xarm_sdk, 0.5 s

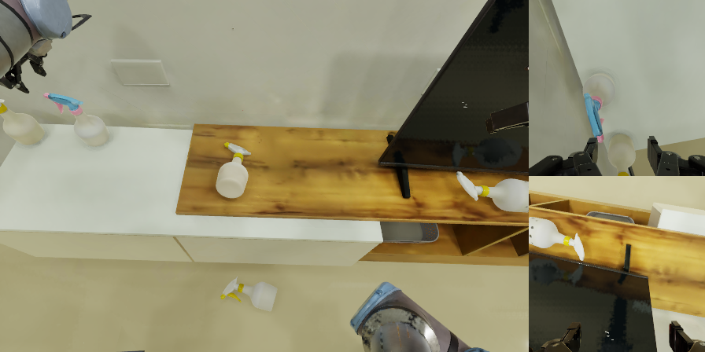R 387 -442 838, 48 -8 -87, -6 99 -12, 88. L 632 526 739, 15 30 -94, -94 34 -4, 55. Camera 74 9 1187, 53 -4 -85, -4 -100 2
right.set_servo_cartesian([387.2, -442.3, 837.7, -172.2, 28.2, -172.6])
right.set_gripper_position(850)
left.set_servo_cartesian([631.8, 526.1, 738.8, -177.3, 19.5, -108.8])
left.set_gripper_position(532)

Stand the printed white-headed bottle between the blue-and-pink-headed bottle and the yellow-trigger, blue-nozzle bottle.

right.set_servo_cartesian([437.0, -556.9, 719.5, -152.4, 13.2, -144.6])
left.set_servo_cartesian([632.0, 525.9, 738.8, -177.3, 19.5, -108.8])
left.set_gripper_position(531)
